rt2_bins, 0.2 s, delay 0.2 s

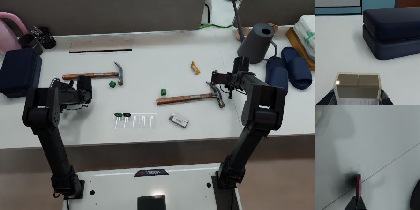R 456 -421 38, 55 -14 -83, 80 -21 56, 4. L 414 445 66, 18 97 -17, 98 -18 0, 43. Camera -108 -36 842, 49 -1 -87, -6 -100 -2

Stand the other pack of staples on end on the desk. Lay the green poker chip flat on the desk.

0 123 130 128 128 127 128 183 126 118 149 115 131 128 79
